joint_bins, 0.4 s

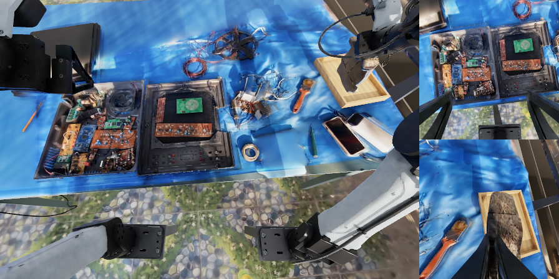R joints -24 120 108 -35 -7 -28, 527 -443 177, 66 -16 -73, 3 -97 23, 9. L joints 12 76 98 -85 6 12, 272 269 311, 47 -1 -88, -3 -100 -1, 98. Camera 56 0 541, 42 1 -91, 1 -100 -1

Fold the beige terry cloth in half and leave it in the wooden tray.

118 155 139 140 114 114 0 128 128 128 128 128 128 255
